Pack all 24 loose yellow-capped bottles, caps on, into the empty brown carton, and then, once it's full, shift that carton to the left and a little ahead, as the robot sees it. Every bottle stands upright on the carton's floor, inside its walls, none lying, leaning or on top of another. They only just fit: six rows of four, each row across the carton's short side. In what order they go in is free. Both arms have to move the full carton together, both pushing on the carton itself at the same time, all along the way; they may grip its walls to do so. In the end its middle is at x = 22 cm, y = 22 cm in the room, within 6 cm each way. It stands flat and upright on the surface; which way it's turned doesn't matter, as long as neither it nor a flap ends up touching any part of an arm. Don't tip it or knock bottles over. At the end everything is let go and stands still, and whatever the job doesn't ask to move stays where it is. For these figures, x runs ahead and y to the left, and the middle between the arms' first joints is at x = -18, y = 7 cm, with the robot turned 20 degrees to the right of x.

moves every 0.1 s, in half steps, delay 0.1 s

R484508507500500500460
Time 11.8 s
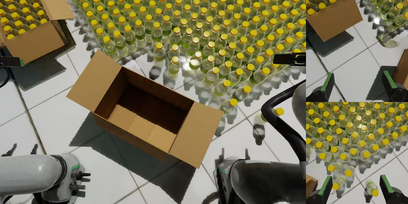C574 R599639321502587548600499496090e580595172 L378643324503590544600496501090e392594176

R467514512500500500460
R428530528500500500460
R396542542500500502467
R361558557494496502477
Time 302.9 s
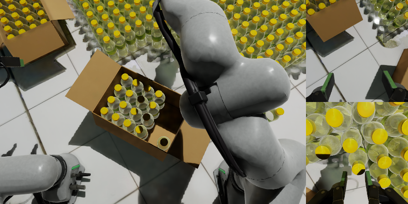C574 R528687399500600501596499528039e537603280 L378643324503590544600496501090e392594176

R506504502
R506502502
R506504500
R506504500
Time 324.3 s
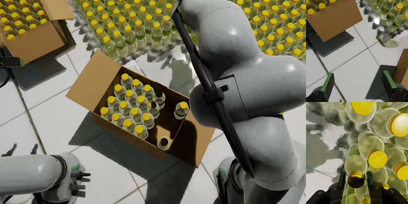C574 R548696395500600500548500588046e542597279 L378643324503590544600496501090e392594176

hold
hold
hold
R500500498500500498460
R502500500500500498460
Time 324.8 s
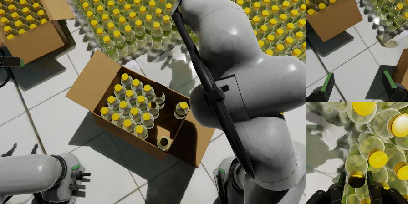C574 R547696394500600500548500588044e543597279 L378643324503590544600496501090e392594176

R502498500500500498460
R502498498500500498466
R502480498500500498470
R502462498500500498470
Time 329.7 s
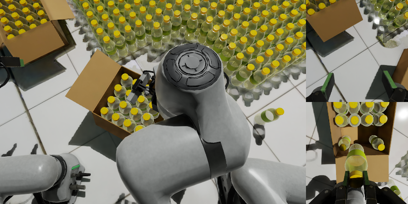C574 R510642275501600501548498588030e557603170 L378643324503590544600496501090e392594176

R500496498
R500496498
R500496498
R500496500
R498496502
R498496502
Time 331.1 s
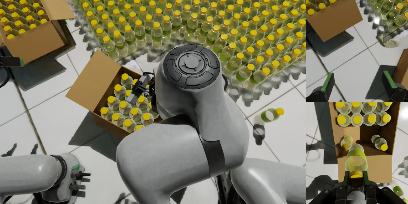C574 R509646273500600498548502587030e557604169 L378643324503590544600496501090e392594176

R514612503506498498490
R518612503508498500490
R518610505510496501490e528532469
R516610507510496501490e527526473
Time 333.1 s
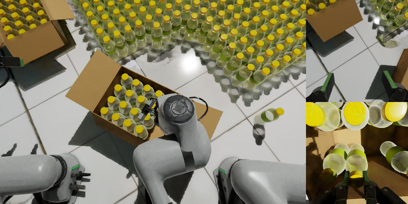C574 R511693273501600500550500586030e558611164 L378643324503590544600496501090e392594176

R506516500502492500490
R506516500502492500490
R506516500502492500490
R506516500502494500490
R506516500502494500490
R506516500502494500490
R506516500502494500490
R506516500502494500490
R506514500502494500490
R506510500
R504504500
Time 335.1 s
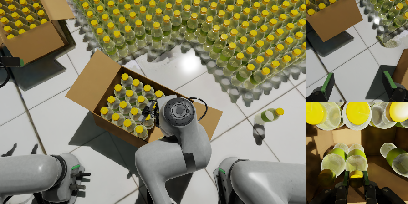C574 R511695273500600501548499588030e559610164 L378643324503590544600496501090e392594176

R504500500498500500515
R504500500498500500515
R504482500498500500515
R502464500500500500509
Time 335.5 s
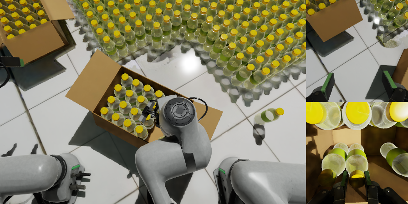C574 R512695273500600501548499588040e559610164 L378643324503590544600496501090e392594176

R502422500
R504386498
R529370526
R553368553
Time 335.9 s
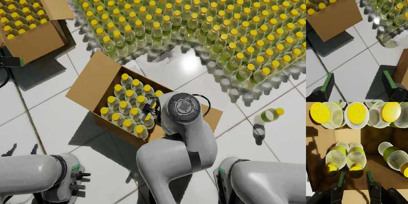C574 R512686274499600501546500589045e560609165 L378643324503590544600496501090e392594176

R589406587498504494500
R614444612496504494500
R627472627494504494500e431426590
R631486635494502496500e436408611
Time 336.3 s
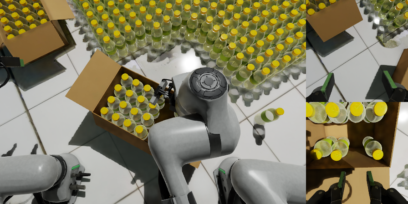C574 R526673288500600503547498588045e556603171 L378643324503590544600496501090e392594176

R631490639494502498500
R627492639
R625490641
R623486643
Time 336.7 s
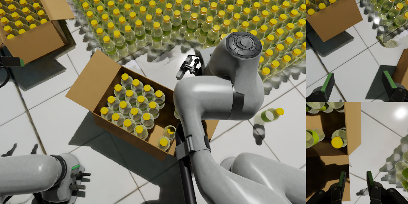C574 R546674307501600502548498588045e548592187 L378643324503590544600496501090e392594176

R622486647e523396675
R624488649e546402681
R622494649
R622500651
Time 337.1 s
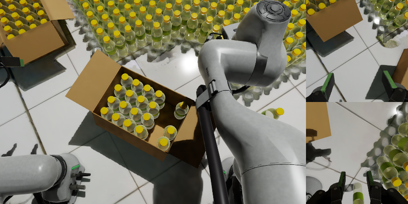C574 R563673324502600502548497588045e549581206 L378643324503590544600496501090e392594176

R615510642
R607516636
R590528619
R577536604
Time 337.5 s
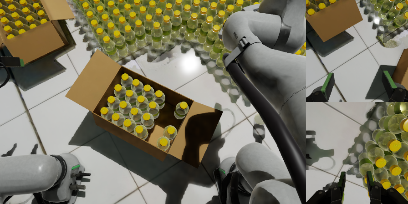C574 R581678344501600500547499588045e561572231 L378643324503590544600496501090e392594176

R554542579
R535544558
R522534539
R517522527502506498500
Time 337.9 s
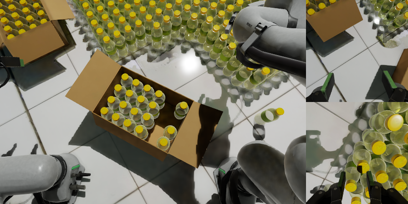C574 R586687351499600499545501589045e573570244 L378643324503590544600496501090e392594176

R517504521502506496500
R519492517502506494500
R521486515502506492500
R523482515502506492500
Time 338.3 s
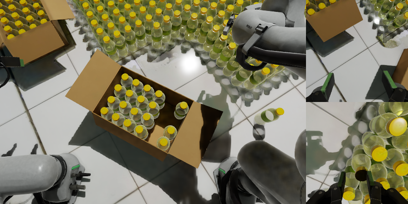C574 R585689352498600499545502589045e576570246 L378643324503590544600496501090e392594176

R523482515502506494500
R525482515502508494500
R525482515502508494500
R523482515502508494500
R523482515502506494500
R523482515502506494500
R523482515502506494500
R523482515502506494500
R523482515502506494500
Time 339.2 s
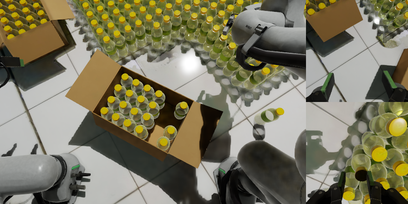C574 R586689353498600499545501589045e576570246 L378643324503590544600496501090e392594176

R519486511502506494500
R512490507
R506496500
hold
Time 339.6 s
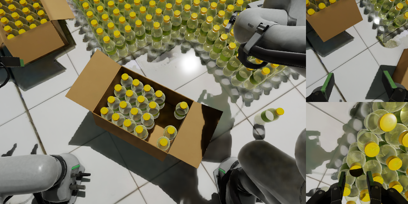C574 R588687354500600501547499588045e576570247 L378643324503590544600496501090e392594176

hold
hold
hold
hold
hold
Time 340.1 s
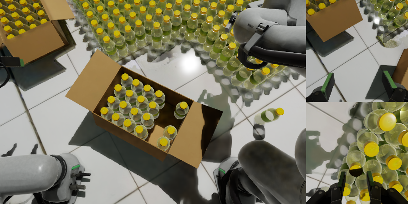C574 R588687354500600501548499588045e576570247 L378643324503590544600496501090e392594176

hold
R500510498
R500522498
R500536498
R498550500
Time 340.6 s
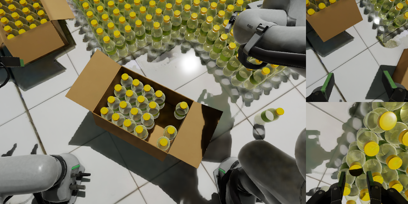C574 R589688354502600500548499588045e577570247 L378643324503590544600496501090e392594176

R498548500
R496544502
R496530502
R496520502
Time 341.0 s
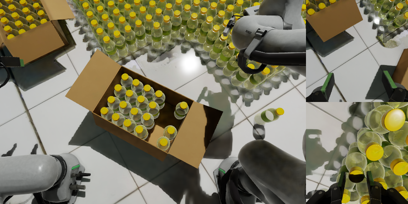C574 R589693354502600500548499588045e580570249 L378643324503590544600496501090e392594176

R498512502
R498508500
R498508500
R498508500
R498508500
R498508500
R500508500
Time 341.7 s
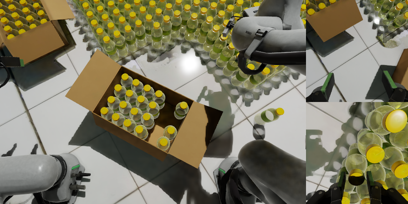C574 R588694354501600500548500588045e581570250 L378643324503590544600496501090e392594176

R500508500
R500506500
R500504500
R500504500
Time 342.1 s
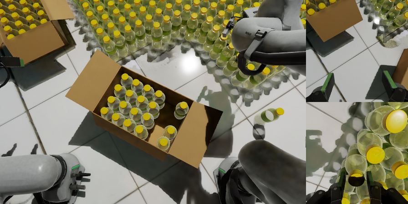C574 R588695354501600500548499588045e581570250 L378643324503590544600496501090e392594176

R500504500
R500504500
R500504500
hold
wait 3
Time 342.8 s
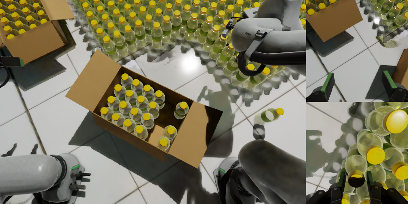C574 R588695354501600500548499588045e581571251 L378643324503590544600496501090e392594176

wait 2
R500498500500500500460
R500498500500500500460
R500498500500500500460
R500498500500500500467
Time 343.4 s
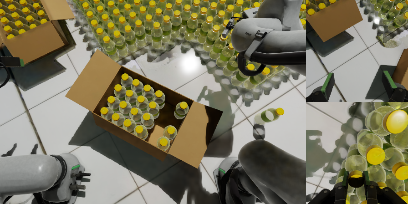C574 R588695354501600500548499588030e581571251 L378643324503590544600496501090e392594176

R500480498500500500470
R500464498500500500470
R500424498500500500470
R500386498
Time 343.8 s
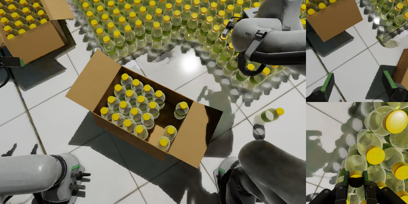C574 R588694354500600501549499587030e579570249 L378643324503590544600496501090e392594176

R500336498
R498302498
R494280498
R492272498502494500490
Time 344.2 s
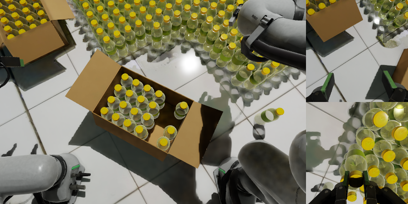C574 R589673355501600499550500587030e572570243 L378643324503590544600496501090e392594176

R479276485502494502490
R467282472502494504490
R425322438502494506490e450510421
R393358408502492506490e441518401
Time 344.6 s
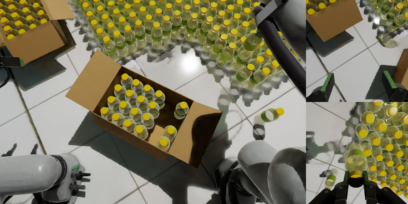C574 R588644352503600500551498586030e563571233 L378643324503590544600496501090e392594176

R364410381500492506490
R351446362500494504490
R348470354
R352484348
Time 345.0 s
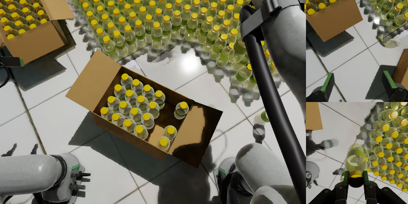C574 R570634339502600499548500588030e556574221 L378643324503590544600496501090e392594176

R356488346
R360488346506500504490
R362486348506500504490e484574357
R362486350506500504490e501572368
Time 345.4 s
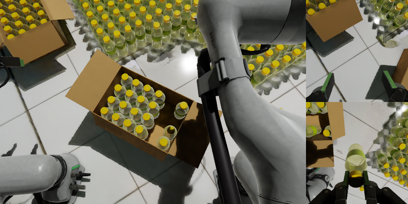C574 R548634319503600498548500588030e549582202 L378643324503590544600496501090e392594176

R367488359504500506490
R373488367502500506490
R390500386502498506490
R401510401
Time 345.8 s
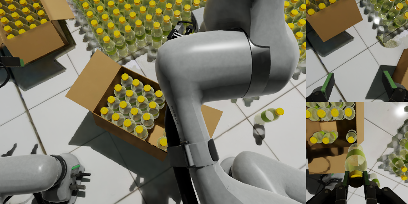C574 R527634297503600500548498588030e550592185 L378643324503590544600496501090e392594176

R426526424
R445538441
R466536460
R477530475500498506490e509518478
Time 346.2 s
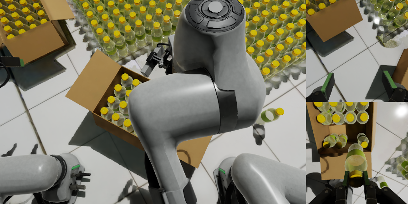C574 R519639289504600500548498588030e550597179 L378643324503590544600496501090e392594176

R483514487500498508490e509508486
R482500491502498508490
R480492493502498508490
R478490493502496508490
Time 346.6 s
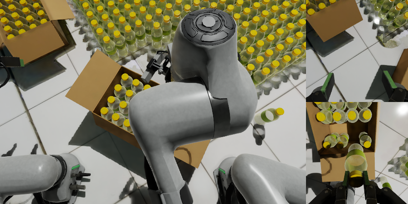C574 R519643288504600499549499587030e550599177 L378643324503590544600496501090e392594176

R478488493502496508490
R478488493502496508490
R478488493502496508490
R478488493502496508490
R478488493502496508490
R482488493502496506490
R488488493
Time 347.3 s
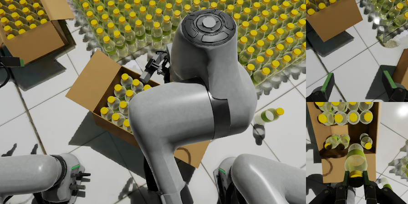C574 R517643287502600500548499588030e551599177 L378643324503590544600496501090e392594176

R494490496
R496492498
R496492500
R498492500
R498492500
R498492500
R498492500
R498492500
R498494500
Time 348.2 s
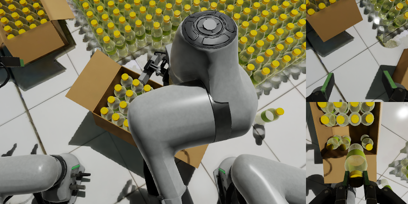C574 R517643287501600500548499588030e551599176 L378643324503590544600496501090e392594176

R498496500
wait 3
R500514498
R500530498
R500558498
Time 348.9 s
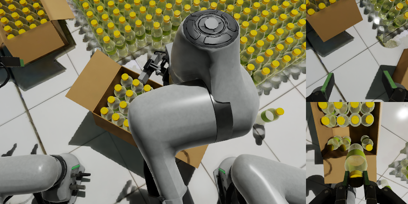C574 R516642287500600500548500588030e551599176 L378643324503590544600496501090e392594176

R504586498
R510604497
R518610495
R522610495
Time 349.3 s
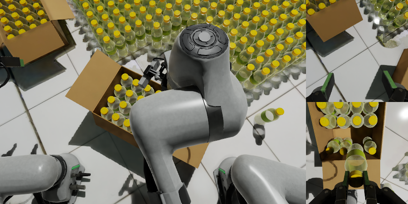C574 R515652286500600499548501588030e551600175 L378643324503590544600496501090e392594176

R522608495e513526473
R520608499e513520477
R516608499
R514608499
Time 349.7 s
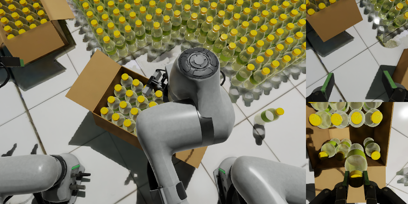C574 R517668286500600500549500587030e552603173 L378643324503590544600496501090e392594176

R512610497
R512602497
R512594497
R512578497
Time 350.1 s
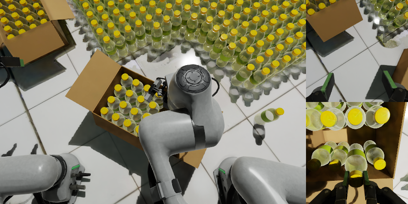C574 R517682286500600501549499587030e552604172 L378643324503590544600496501090e392594176

R510566499
R508554498
R508546498
R508540498
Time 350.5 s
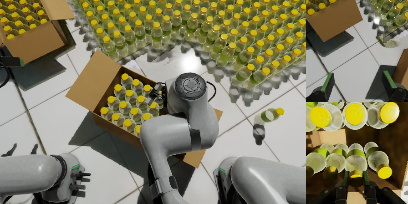C574 R517689286501600501549499587030e551604172 L378643324503590544600496501090e392594176

R508538498
R510530499
R510524499
R510518499
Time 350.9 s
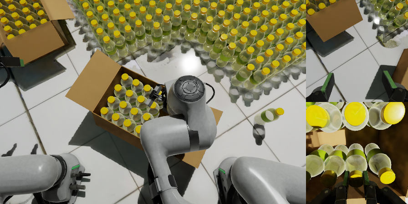C574 R517692286500600501549499587030e551604172 L378643324503590544600496501090e392594176

R510516499
R510516499
R510516499
R508514498
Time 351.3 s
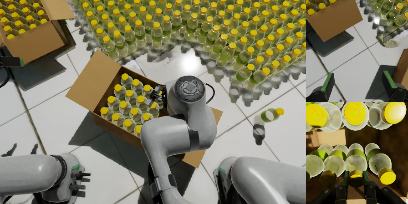C574 R518693286501600501548499588030e551604173 L378643324503590544600496501090e392594176

R506510500
R504504500
R504502500
R504502500
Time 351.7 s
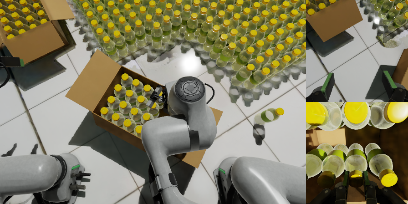C574 R518694286500600500547500588030e551603173 L378643324503590544600496501090e392594176

R504502500
R504502500
R504502500
R504502500
R504502500
R504502500
R504502500
R504502500
R504502500
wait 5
R504500500500500500515
R504500500500500500515
R504480500500500500515
R500460500500500500509
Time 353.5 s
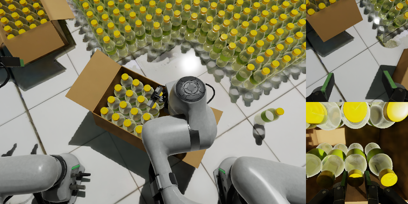C574 R519694286501600500548500588040e551603173 L378643324503590544600496501090e392594176

R500414506
R502376508
R531380548500516500500
R563400588500532500500
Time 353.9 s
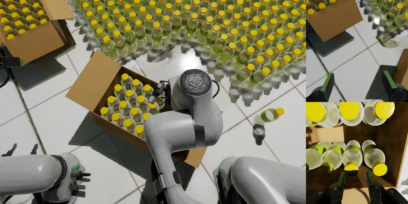C574 R521683289500600501548499588045e549602175 L378643324503590544600496501090e392594176

R592438619498556498500
R605464634496572500500e421442622
R599478633494584502500e432434641
R589482633496588502500
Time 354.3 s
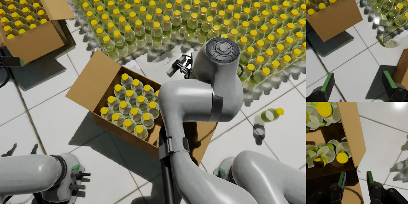C574 R538677307501600502573498569045e539598187 L378643324503590544600496501090e392594176

R577484628496590502500
R571486628496590500500
R569486628498590500500
R569486630498590500500
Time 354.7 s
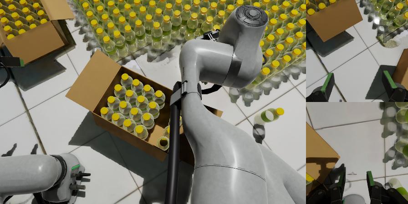C574 R551678323501600501594499535045e532592206 L378643324503590544600496501090e392594176

R575488634498592500500e518452657
R579490640498592500500e533454662
R576496642500586502500
R574500642500578502500
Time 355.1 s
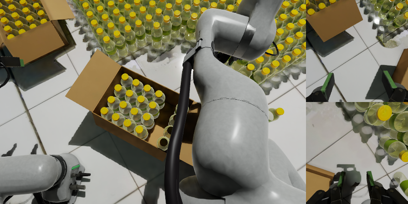C574 R568679344502600500599498485045e532587232 L378643324503590544600496501090e392594176

R565508628500564502500
R556512617500554502500
R537516592500536502500
R524522575500524500500
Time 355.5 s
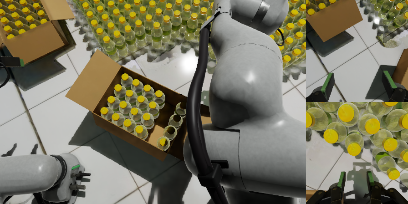C574 R580684360500600499591500458045e537586252 L378643324503590544600496501090e392594176

R507518552502514498500
R496516536502508498500
R487504525502506498500
R483494519502506500500
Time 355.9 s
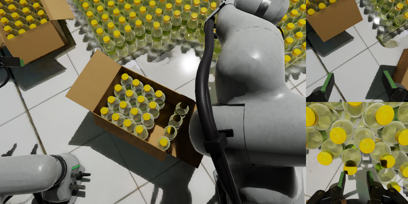C574 R583689364500600498589499455045e539587259 L378643324503590544600496501090e392594176

R485488519502506500500
R487486517504506500500
R487486517504506500500
R487486515504506500500
R487486515502506500500
R485486515502506500500
R485486515502506500500
R485486515502506500500
R487486513502506500500
R487486513502506500500
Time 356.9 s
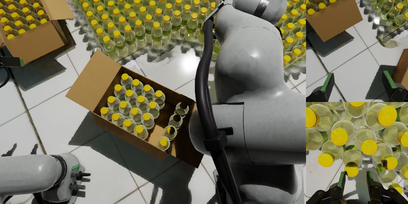C574 R582689365500600498589499454045e539587260 L378643324503590544600496501090e392594176

R489488511
R489490509
R492492508
R492492508
